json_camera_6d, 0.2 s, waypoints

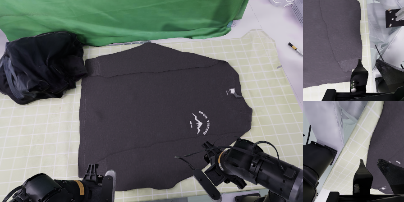R 200 198 572, 8 37 93, -60 -72 34, 42. L -142 268 539, 26 41 87, -5 91 -42, 43. Camera 675, 0 -42 -91
{"right": {"position": [0.200, 0.198, 0.572], "rotation": [-0.793, 0.587, -0.166, -0.605, -0.721, 0.339], "gripper": 0.042}, "left": {"position": [-0.142, 0.268, 0.539], "rotation": [0.965, -0.064, -0.255, -0.051, 0.908, -0.417], "gripper": 0.043}}

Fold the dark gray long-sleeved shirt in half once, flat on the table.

{"right": {"position": [0.200, 0.198, 0.575], "rotation": [-0.791, 0.589, -0.164, -0.606, -0.720, 0.339], "gripper": 0.042}, "left": {"position": [-0.142, 0.268, 0.538], "rotation": [0.965, -0.063, -0.255, -0.051, 0.907, -0.418], "gripper": 0.042}}
